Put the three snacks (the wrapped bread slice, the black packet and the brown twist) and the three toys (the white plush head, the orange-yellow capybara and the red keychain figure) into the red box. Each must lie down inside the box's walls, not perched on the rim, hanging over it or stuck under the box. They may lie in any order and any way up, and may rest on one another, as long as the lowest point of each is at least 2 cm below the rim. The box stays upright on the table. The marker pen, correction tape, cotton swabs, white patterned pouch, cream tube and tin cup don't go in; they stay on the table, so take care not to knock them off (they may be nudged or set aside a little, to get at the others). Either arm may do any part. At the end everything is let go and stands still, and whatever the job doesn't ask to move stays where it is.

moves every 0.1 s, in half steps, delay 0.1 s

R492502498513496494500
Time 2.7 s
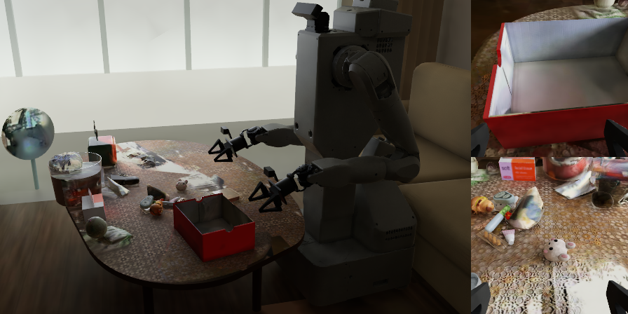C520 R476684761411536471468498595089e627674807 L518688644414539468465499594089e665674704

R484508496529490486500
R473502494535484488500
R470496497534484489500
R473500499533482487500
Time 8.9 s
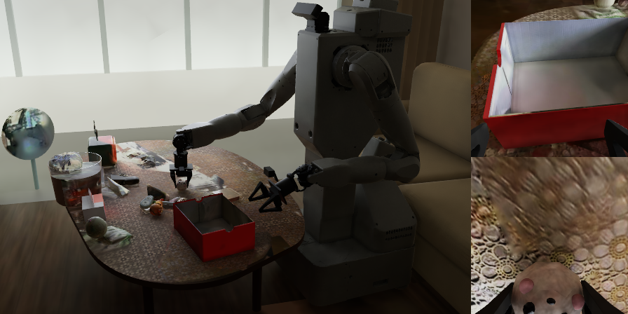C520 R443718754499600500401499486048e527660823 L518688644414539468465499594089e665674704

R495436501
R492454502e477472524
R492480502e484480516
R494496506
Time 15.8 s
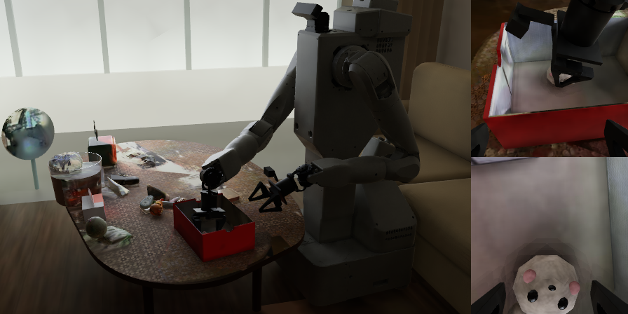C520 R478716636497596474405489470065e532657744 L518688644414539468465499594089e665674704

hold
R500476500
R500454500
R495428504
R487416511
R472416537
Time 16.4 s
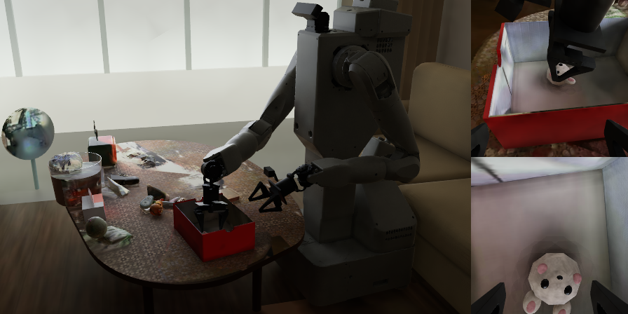C520 R481707635500596473405491469065e530657747 L518688644414539468465499594089e665674704

R465424561
R464448576
R463468578
R471480564502504504500
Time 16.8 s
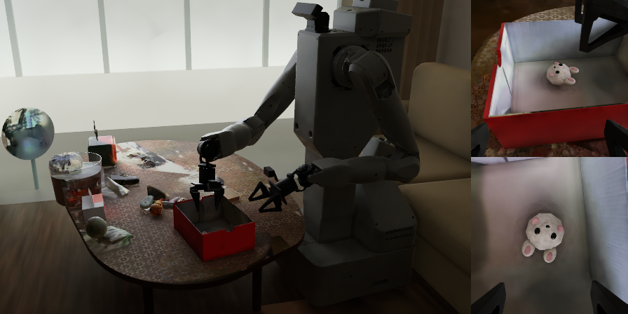C520 R476692645499596472405490469065e523656757 L518688644414539468465499594089e665674704

R473484563e498516547
R474486570499504502500e504520550
R482492559
R483500566500504500500
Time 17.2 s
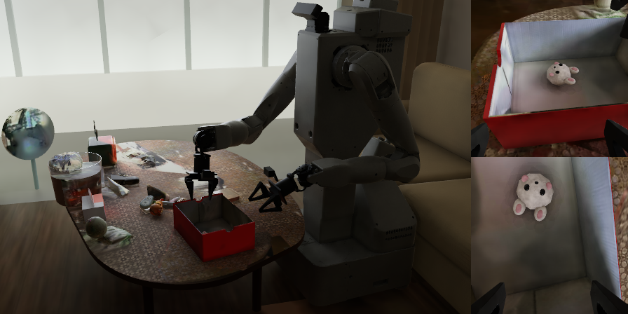C520 R470688657496596472405488472065e521658766 L518688644414539468465499594089e665674704

R477500572
R479496566500504500500
R475500569500506500500
R477500569e508514551
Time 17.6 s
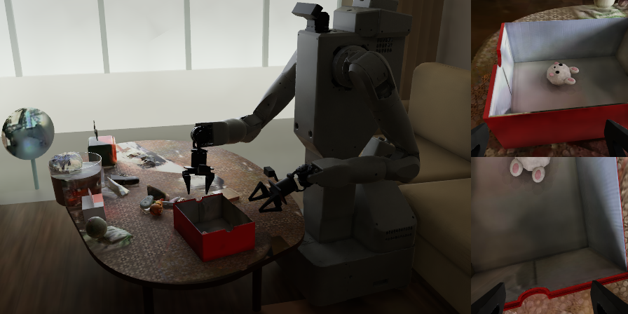C520 R467688668496596472404488474065e520660776 L518688644414539468465499594089e665674704

R482502564500504500500e510512543
R482506564497510501495
R481506570496516500495
R479506564496516500490
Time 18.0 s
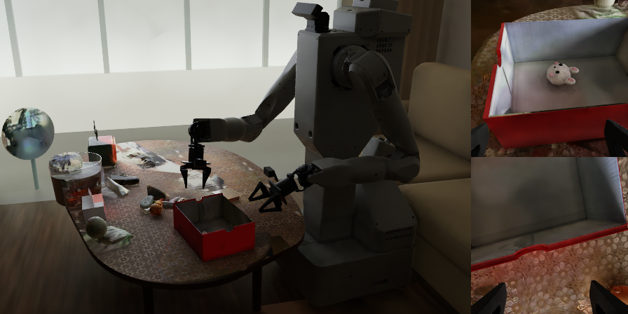C520 R463687679495595470403488478064e522662784 L518688644414539468465499594089e665674704

R480506567496518500490
R480504567491520500490
R486504561492518498490e539524532
R487512564495518497490e542526526
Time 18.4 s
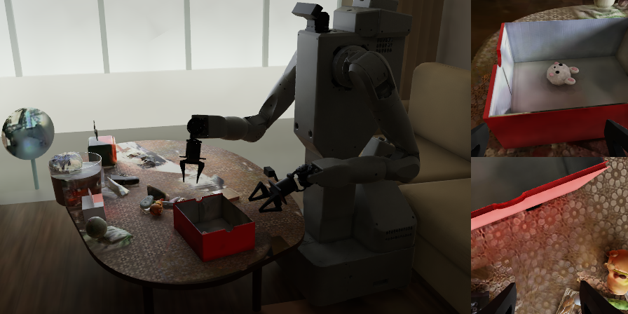C520 R458686694490593465401487493046e527666794 L518688644414539468465499594089e665674704

R486510566492520498491
R491508557492516498495
R487512559492516498500
R483514566492520498500e548524513
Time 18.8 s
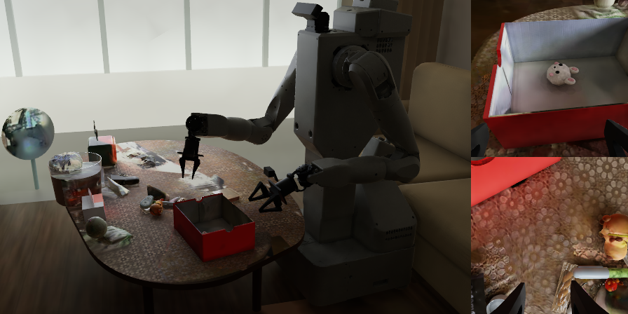C520 R455687704488591461401489505034e533670799 L518688644414539468465499594089e665674704

R486514557495518497500e547524502
R492528551493518496500
R500536541487516495500
R494528538489516496500
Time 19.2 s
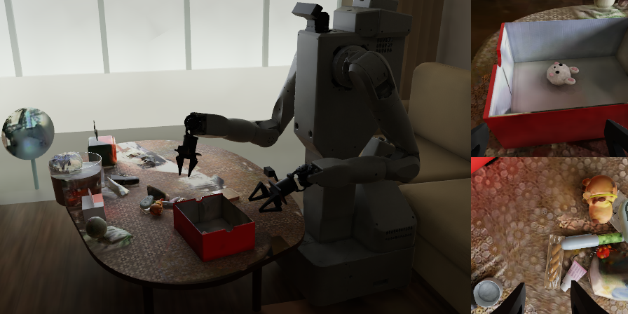C520 R449690717483589457403491521034e542674800 L518688644414539468465499594089e665674704

R499538530491516495500e556524463
R500540516490516494500e560526442
R501538507487518495500e560524435
R511538501491512495500
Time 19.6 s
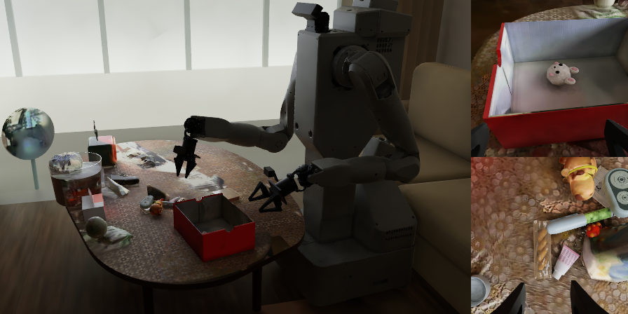C520 R446695725478586453406495534034e552678795 L518688644414539468465499594089e665674704

R510532494495506497500
R500522496497504498500e523506456
R495518497e520504449
R498514487497504498500
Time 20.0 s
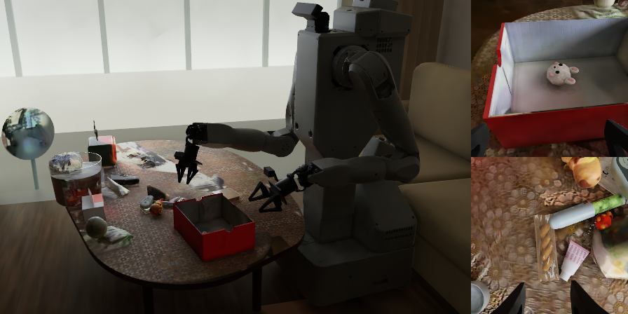C520 R447702727477585452408497539034e558680788 L518688644414539468465499594089e665674704

R506514481
R500514491498502499500
R498512496497504501500e514500467
R497506501e511500472
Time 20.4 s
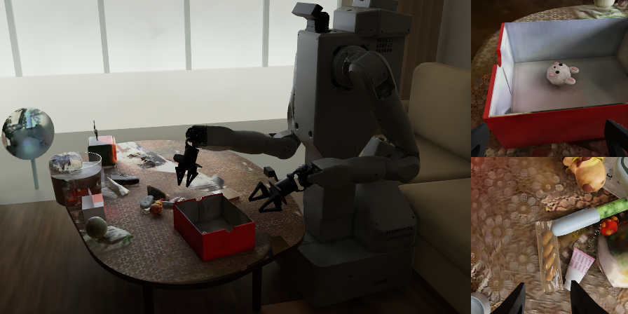C520 R447704724477584450409499541034e560681782 L518688644414539468465499594089e665674704

R504504493
R507502488
hold
hold
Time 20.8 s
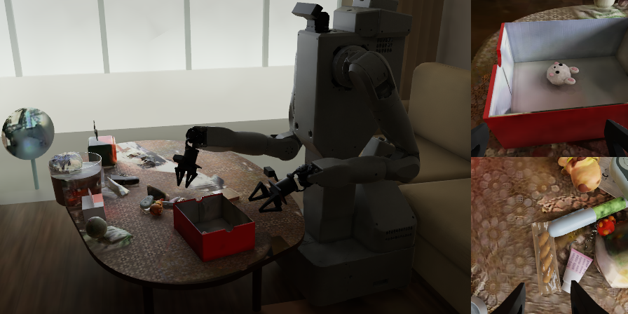C520 R447704723476583450409499542034e562681779 L518688644414539468465499594089e665674704

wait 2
R496522491500486500500
R494546483500474500500
R490556481503482499500
R486544476502492501500
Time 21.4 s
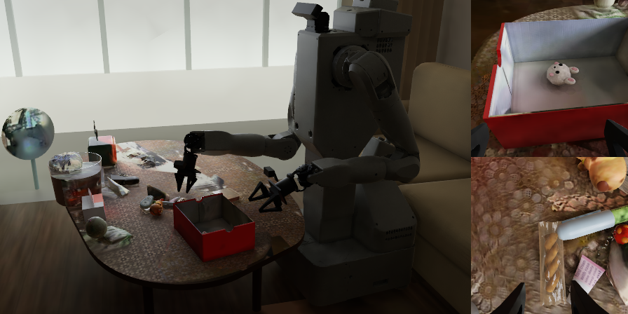C520 R447710722481583448406500533034e560680780 L518688644414539468465499594089e665674704

R490534473
R495528469
R495520476
R496514484
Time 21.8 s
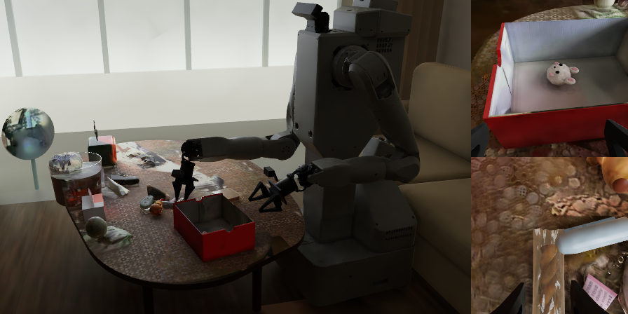C520 R445719718483584448405499530034e558680778 L518688644414539468465499594089e665674704

R496504491500500500495e492498507
R497498494500500500495e494500510
R499498497500500500490
R494498506500502500490
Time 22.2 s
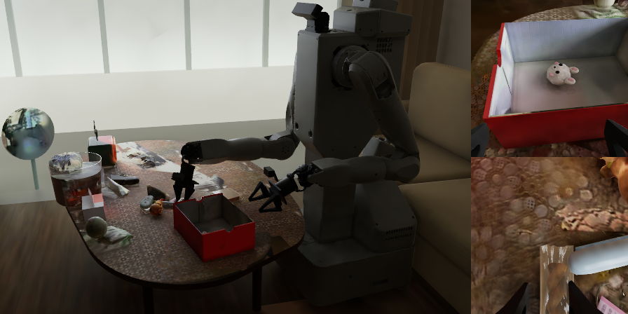C520 R446720715484584447404500528029e557679777 L518688644414539468465499594089e665674704

R495498504500502500490
R496498502500502500490
R497498501500502500492
R497498501500500500494
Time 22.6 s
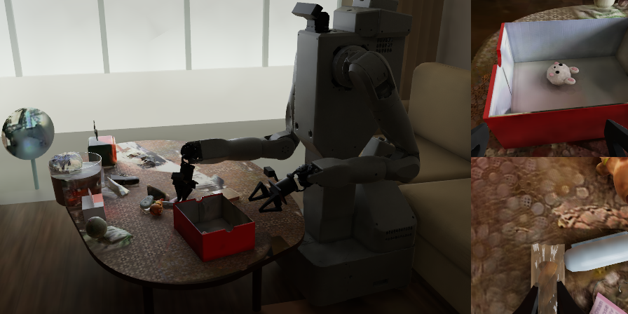C520 R445720715484584448404500529013e557679777 L518688644414539468465499594089e665674704

R498498499500500500494
R499500502500500500495
R500500500500500500495
R500502500500500500495
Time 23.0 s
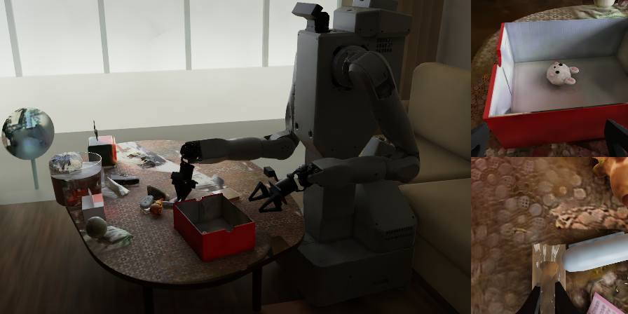C520 R445720715484584448404500529010e556679777 L518688644414539468465499594089e665674704

R500488500500500500505
R500474500
R500450500
R497436501
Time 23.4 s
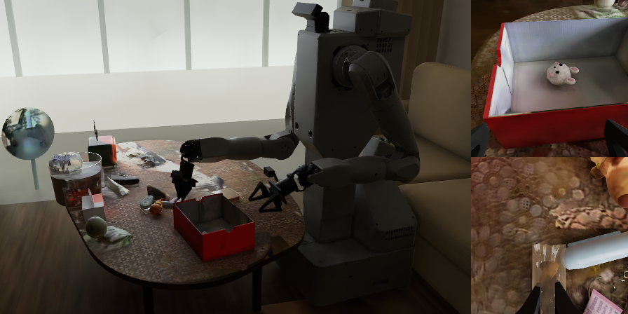C520 R445717716484584447405501530010e556679778 L518688644414539468465499594089e665674704

R496454500
R496482500
hold
hold
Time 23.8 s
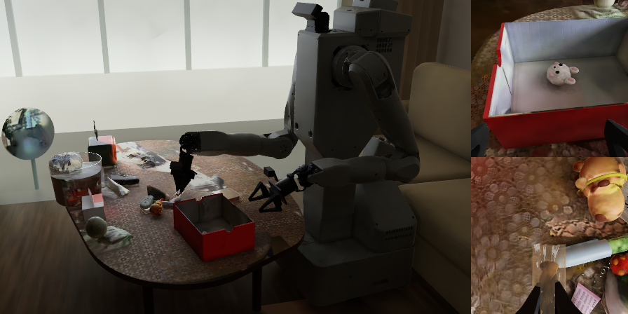C520 R444709716483583447405500530010e555679779 L518688644414539468465499594089e665674704

R503502499
R503502499
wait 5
R501464494
R504428489
R504408468
R501406454
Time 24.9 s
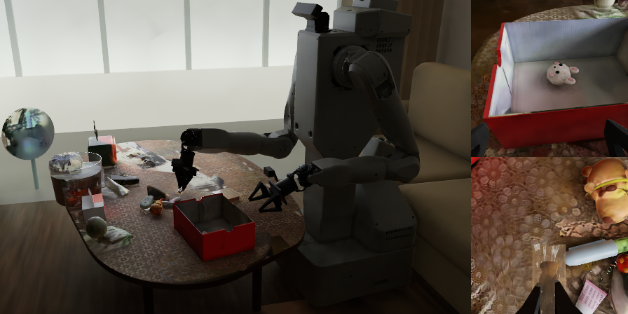C520 R446703714485584448405501530010e554679779 L518688644414539468465499594089e665674704

R509426440
R513444436500498504500e494492458
R513462445e501494457
R516470435498496503500
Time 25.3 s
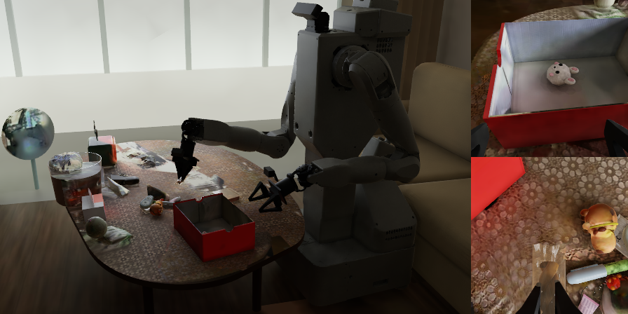C520 R448690705482584449405498530010e551677775 L518688644414539468465499594089e665674704

R519476430498494503500
R515480442
R511480440501498503500
R514488432502498504500
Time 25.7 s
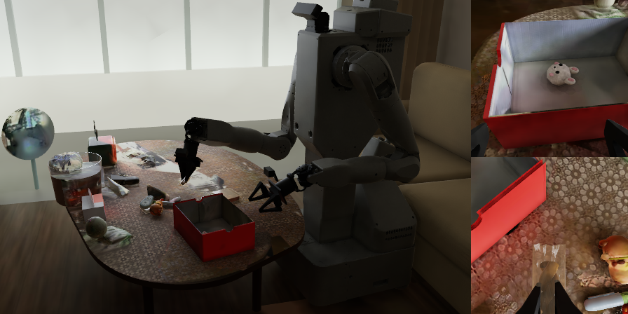C520 R452687693483584448404497527010e552676768 L518688644414539468465499594089e665674704

R515490437e506490453
R517490434501490507500e507490456
R517494429505484512500
R516494435505484512500
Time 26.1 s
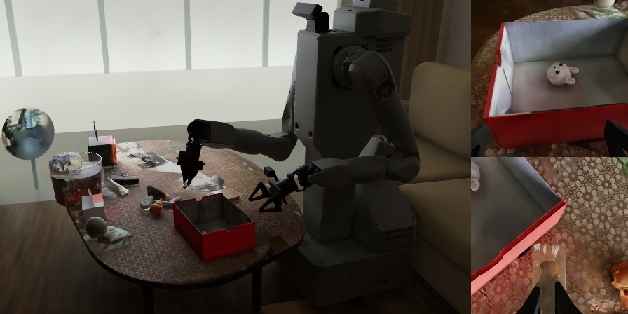C520 R456686681482585450403493523010e553675761 L518688644414539468465499594089e665674704

R513492441506484513500
R512496435507482516500
R511496440506484513500
R514502439506484513500
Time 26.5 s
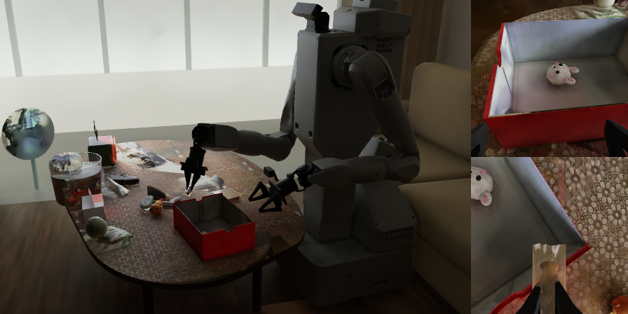C520 R459687669480586452402483511010e552673757 L518688644414539468465499594089e665674704

R513508436509482517500
R513510445507484511500
R515520446507482511500e481490494
R509534448508482514500e476490498
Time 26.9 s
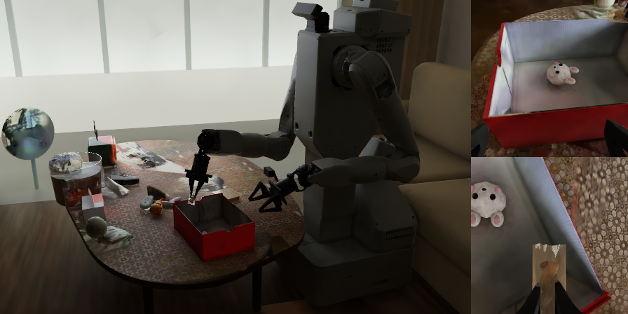C520 R463689657477586455404474498010e551671754 L518688644414539468465499594089e665674704

R506532462507484511500
R499542477507486508500
R498554478507484511500
R505548480507488508500e482496511
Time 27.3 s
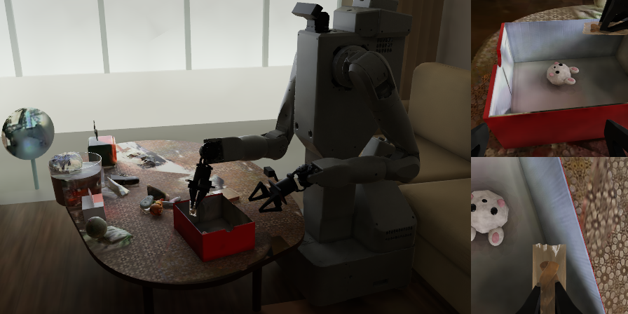C520 R464697650474587457407466486010e548670753 L518688644414539468465499594089e665674704

R507546488506490506500e479498516
R491542500503492506500
R481538505503496506500
R496528502
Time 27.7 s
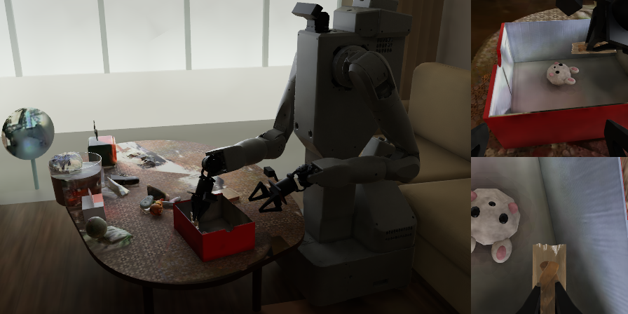C520 R465707647473587459410462478010e546670755 L518688644414539468465499594089e665674704

R498522499e480496514
R499520497e479496516
R494520503
R484514507
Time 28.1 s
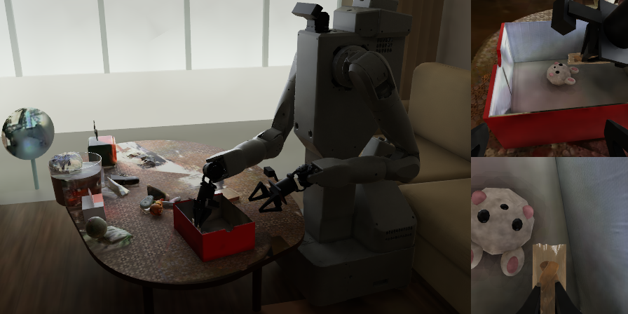C520 R467713647474587459411462476010e545670756 L518688644414539468465499594089e665674704

R493510501
R498508496e486496508
R498510496e483496509
R495510501
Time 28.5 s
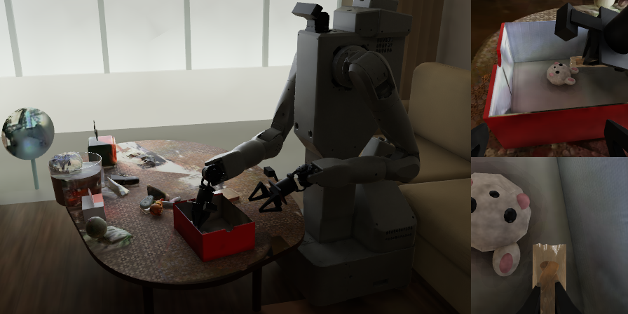C520 R466716647474587459411462477010e544670757 L518688644414539468465499594089e665674704

R489504503499500502518
R496500500500498500518
R497498498500500500512
R497496498
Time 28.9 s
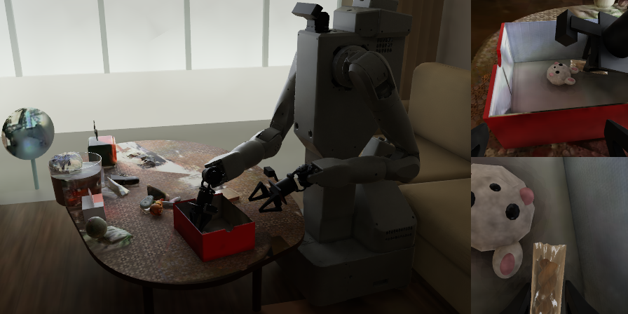C520 R465717647473587459411461476026e543670758 L518688644414539468465499594089e665674704

R497494498e491498504
R498496496e491498504
R496496500
R497498501
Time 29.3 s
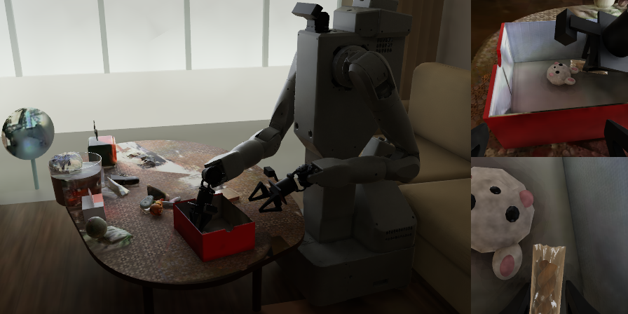C520 R465717647473587459411461476027e542669758 L518688644414539468465499594089e665674704

hold
hold
hold
hold
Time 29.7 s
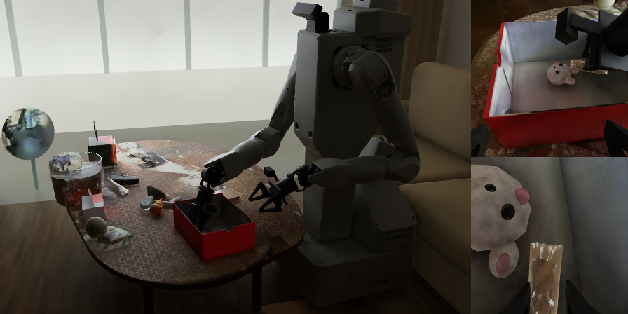C520 R465717647473587459411461476027e542669758 L518688644414539468465499594089e665674704

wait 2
R501476498
R500452500
R497424501498498499500
R494406503498500499500
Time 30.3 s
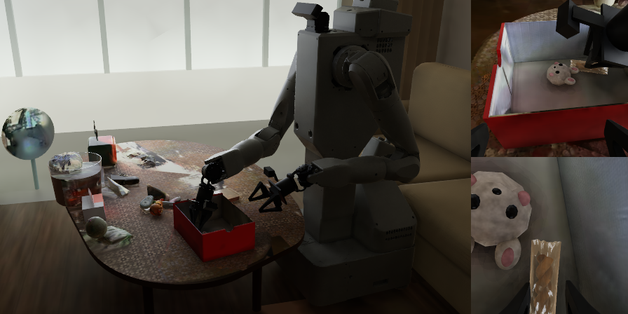C520 R466712648474588459410463477027e540669760 L518688644414539468465499594089e665674704

R497404526499502497500
R503406543499500495500
R508426567499500493500
R508442583499502493500
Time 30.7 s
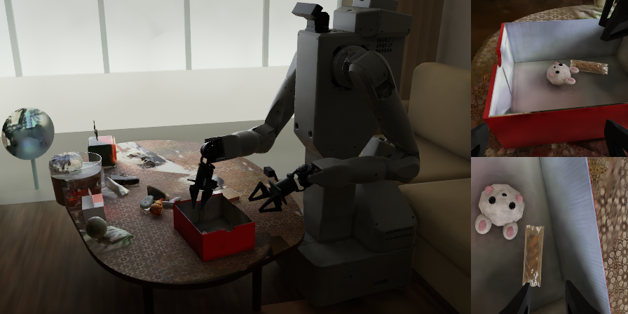C520 R467695651478588458409466477027e536668764 L518688644414539468465499594089e665674704

R509464586499504493500
R514482581500504491500e522522550
R516494564500502491500e531522531
R521498560500500491500
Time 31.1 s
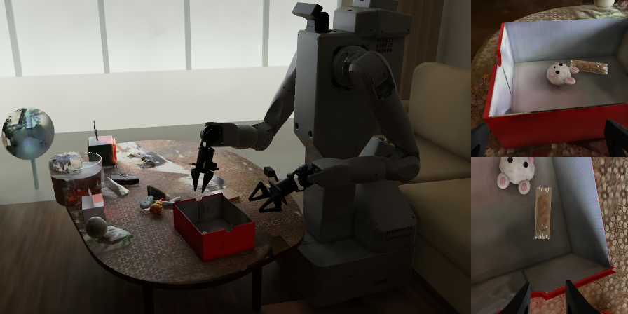C520 R468686668482589459407471479027e534670777 L518688644414539468465499594089e665674704

R529498562501498489500
R517496563500500491500
R505500572499504493540e523514545
R514502572500502491540e527514545
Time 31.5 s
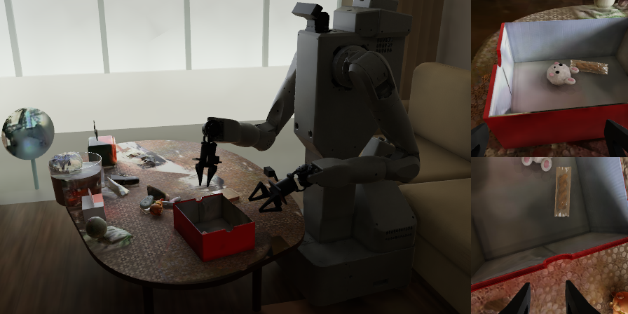C520 R472684681488590459405478480034e538672786 L518688644414539468465499594089e665674704

R522506563500500491526
R523508561502500492507
R519504571500502491500
R512502567500502491500
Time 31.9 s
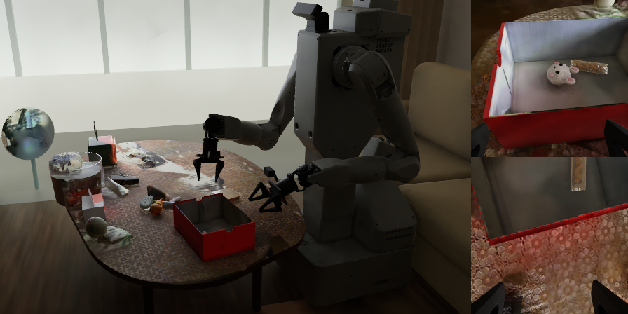C520 R475685693493591459403484481066e542674794 L518688644414539468465499594089e665674704

R514510568500502491500
R519512568500500491500
R520514562500500491500e510494563
R517524563502500492500e509492565
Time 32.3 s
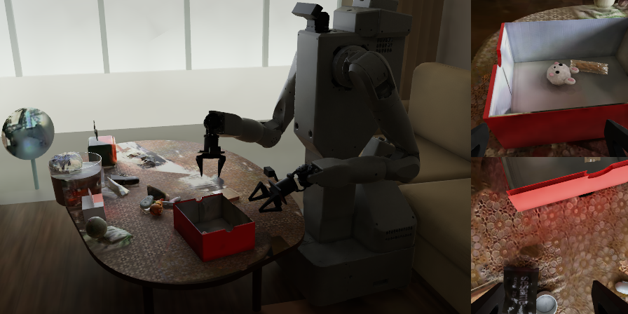C520 R478686706499591458402490482067e545675804 L518688644414539468465499594089e665674704

R511530570504502493500
R510526554502502492500
R515540538501500494500
R513544526500500496500e516498532
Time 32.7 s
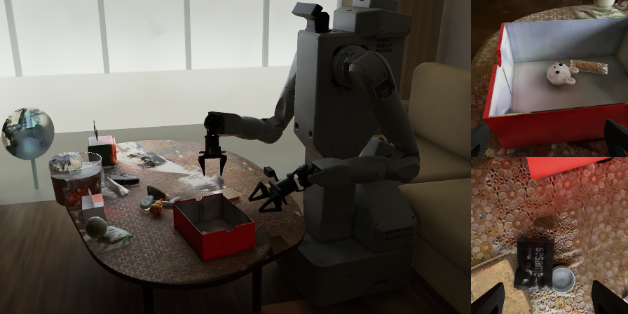C520 R479690718502591460402495483067e548674815 L518688644414539468465499594089e665674704

R511544520e513496530
R506536526503500495500
R500528516
R501524503
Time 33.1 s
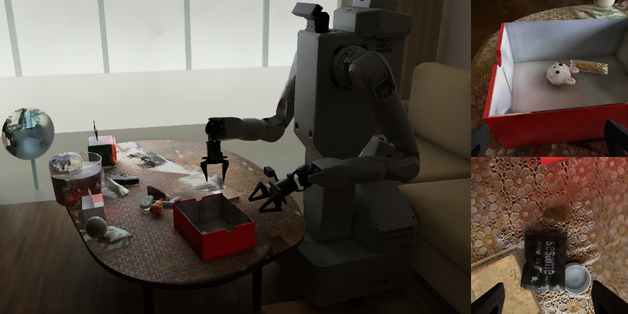C520 R481697721505591459401498483067e551674819 L518688644414539468465499594089e665674704

R502522497
R505518496
R505516496e497498505
R505516496e497498505
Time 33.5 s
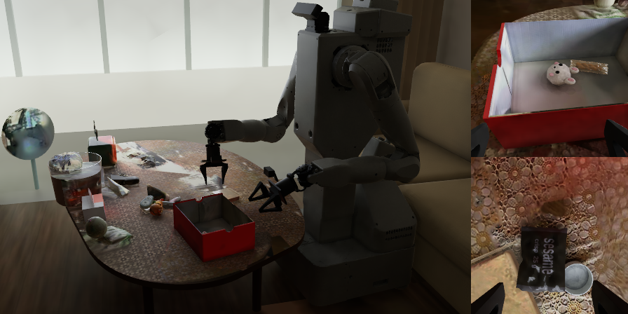C520 R481701721505591459401498484067e552674819 L518688644414539468465499594089e665674704

R504518498
R499512502
R500506500
hold
